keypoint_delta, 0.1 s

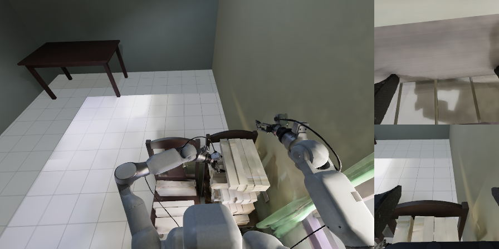R 383 596 560, -3 44 90, 100 1 3, 100. L 230 985 527, 79 61 5, 4 2 -100, 100. Camera 1485, -1 74 67, 100 2 0

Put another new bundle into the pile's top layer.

R500500500 L510507496499497496500502496
